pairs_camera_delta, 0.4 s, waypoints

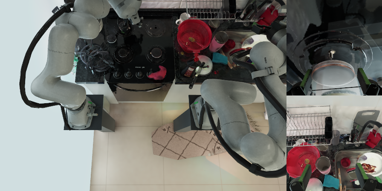R 615 -369 924, -1 -66 75, 100 1 2, 90. L -153 -534 1400, -34 21 92, -13 96 -26, 91. Camera 1227, 1 -27 -96

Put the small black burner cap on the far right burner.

L: position x=+3 y=-6 z=-25 rotation rx=+0.0 ry=+0.5 rz=-0.3
